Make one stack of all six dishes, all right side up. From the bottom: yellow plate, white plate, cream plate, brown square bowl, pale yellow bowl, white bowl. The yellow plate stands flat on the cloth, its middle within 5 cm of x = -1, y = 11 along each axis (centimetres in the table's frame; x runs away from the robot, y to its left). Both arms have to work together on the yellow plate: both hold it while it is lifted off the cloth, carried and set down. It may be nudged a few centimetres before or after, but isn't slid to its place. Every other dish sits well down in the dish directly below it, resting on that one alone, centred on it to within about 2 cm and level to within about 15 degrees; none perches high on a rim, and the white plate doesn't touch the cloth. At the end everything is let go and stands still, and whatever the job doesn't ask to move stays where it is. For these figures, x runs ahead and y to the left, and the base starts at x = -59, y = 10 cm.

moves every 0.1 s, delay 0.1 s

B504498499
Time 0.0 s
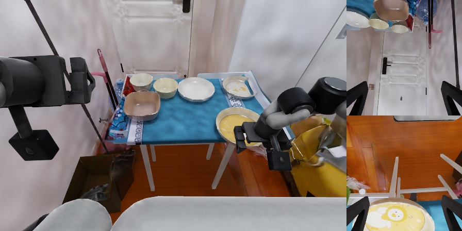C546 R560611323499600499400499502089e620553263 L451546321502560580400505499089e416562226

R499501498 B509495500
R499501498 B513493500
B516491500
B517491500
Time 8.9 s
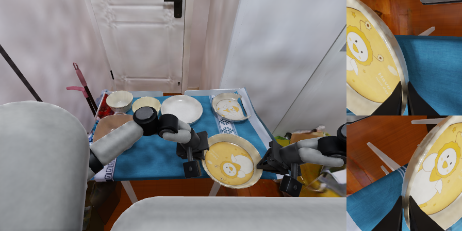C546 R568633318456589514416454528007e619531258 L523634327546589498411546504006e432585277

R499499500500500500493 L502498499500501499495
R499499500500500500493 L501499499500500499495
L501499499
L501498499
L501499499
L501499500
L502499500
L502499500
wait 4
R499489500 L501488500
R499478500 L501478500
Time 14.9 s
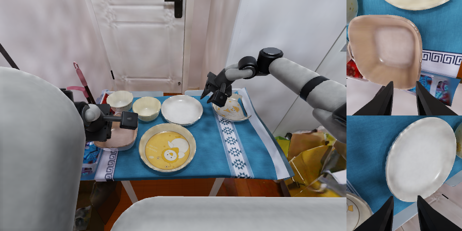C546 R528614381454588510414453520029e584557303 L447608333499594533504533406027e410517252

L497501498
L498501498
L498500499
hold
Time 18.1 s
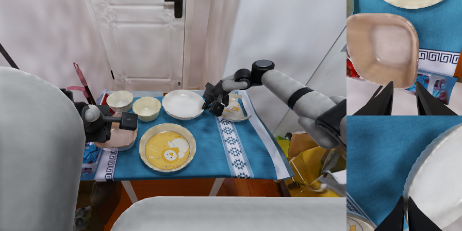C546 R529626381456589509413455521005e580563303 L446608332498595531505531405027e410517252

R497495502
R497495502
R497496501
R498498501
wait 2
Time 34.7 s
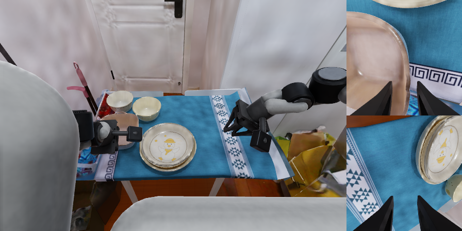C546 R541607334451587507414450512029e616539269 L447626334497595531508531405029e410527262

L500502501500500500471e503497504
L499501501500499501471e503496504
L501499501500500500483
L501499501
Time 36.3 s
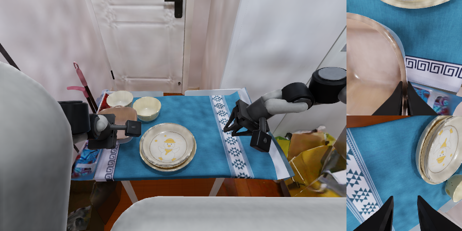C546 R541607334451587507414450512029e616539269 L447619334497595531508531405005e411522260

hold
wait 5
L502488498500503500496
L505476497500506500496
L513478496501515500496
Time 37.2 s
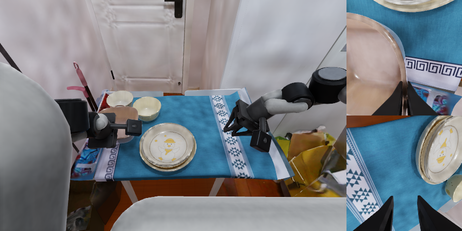C546 R540607334451587507414450512029e616539269 L448616333499596530506530405005e411521258

L517488494502523501496
L523498489500527501496
L524501489499528500496
L524499495500528500496
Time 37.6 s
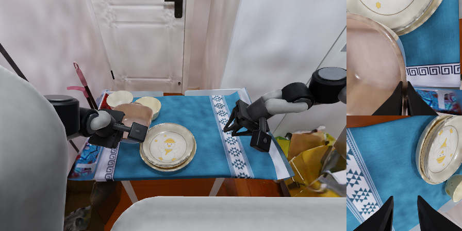C546 R541607334451587507414450512029e616539269 L457612331509595530475531408005e411517254

L523501496500528500496
L522501500501527501496
L527500501501528500496
L531502501500528500496
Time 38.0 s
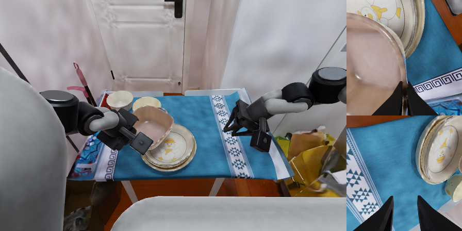C546 R541607334451587507414450512029e616539269 L467611329519595524441531426005e411518256

L531503502500528500496
L522518502500519500496e504515525
L513532500499510500496e503520523
L505530499499504500496
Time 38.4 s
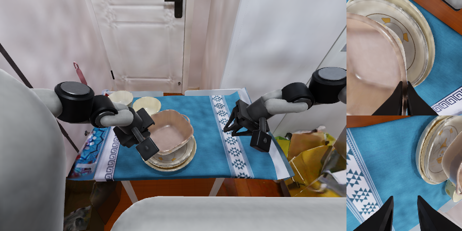C546 R541607334451587507414450512029e616539269 L477615330525595517420530448005e412522264

L504519501
L503509501
L502505500
L501503500
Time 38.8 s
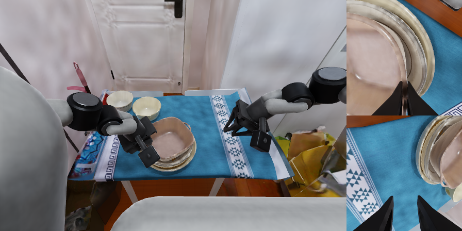C546 R541607334451587507414450512029e616539269 L478621330525595516419530450005e412526267

L501503500
L501503499
L501503499
L500502499
hold
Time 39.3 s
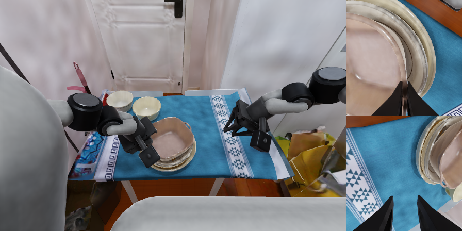C546 R541607334451587507414450512029e616539269 L478621330526595516419531450005e412527267

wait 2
L500501500500500500516
L500501500500500500516
L497489498500500500514
L494477496
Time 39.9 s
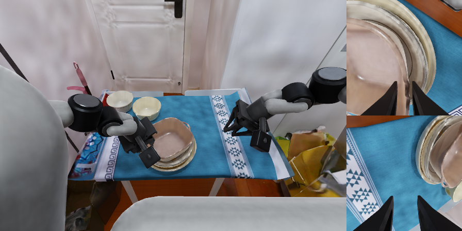C546 R541607334451587507414450512029e616539269 L478621330526595516419531450018e412526267

L488468508
L484465521499501501500
L477477544499502503505
L474491555499503503505
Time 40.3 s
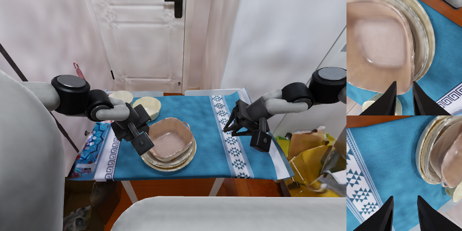C546 R541607334451587507414450512029e616539269 L475612333527595516419531450019e412522264

L476500558498503503506
L479502554497504502500e508535536
L480500555498504502505e512539537
L479503553497503502500
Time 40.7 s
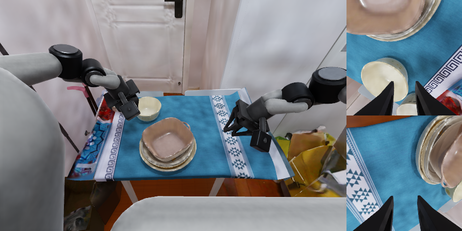C546 R541607334451587507414450512029e616539269 L462607361523596515416528454026e416531279

L484508537496503502500
L493503530498503501500
L500499515499503500500
L501499505
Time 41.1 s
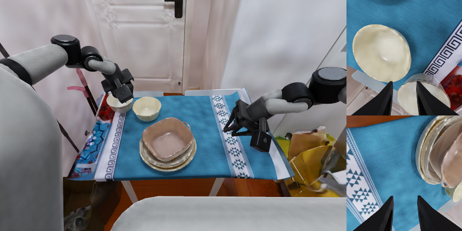C546 R541607334451587507414450512029e616539269 L456609376523597512415525455028e424540291

hold
hold
L499499499
hold
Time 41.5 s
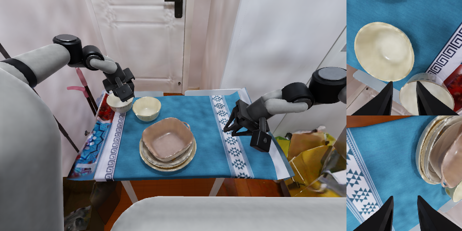C546 R540607334451587507414450512029e616539269 L456609377523597511414525455028e425541292

hold
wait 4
L500511500
L500521499
L502536499500501500500
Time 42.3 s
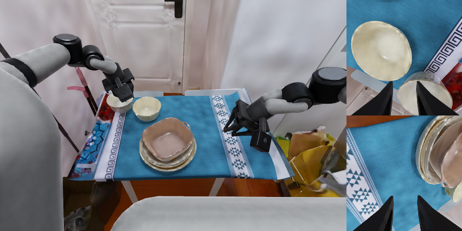C546 R540607334451587507414450512029e616539269 L455610377521597511413524456028e425542293

L504546498
L506540499
L509529500e505524501
L507514502e502516500
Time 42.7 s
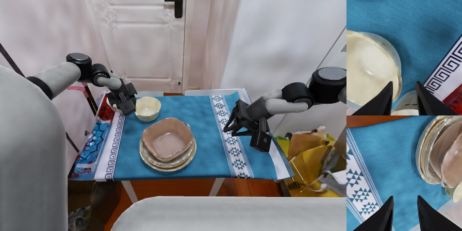C546 R540607334451587507414450512029e616539269 L455625376520597510413522456028e427550294

L504506500
L502503498500500500472
L501501499501500500472
L501502498500500500485
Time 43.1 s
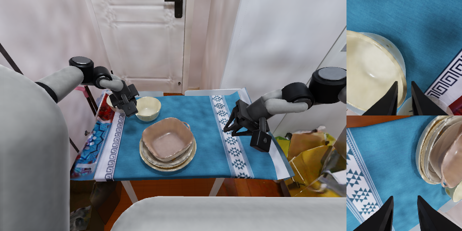C546 R540607334451587507414450512029e616539269 L457626377521597512413524457010e428553294

L499503499
L500502499
hold
L500497499
L500494499
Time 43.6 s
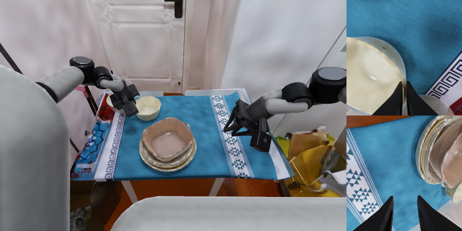C546 R540607334451587507414450512029e616539269 L457626377521597512413524457005e428553294

L499485499
L499477501
L500475504
L501475507
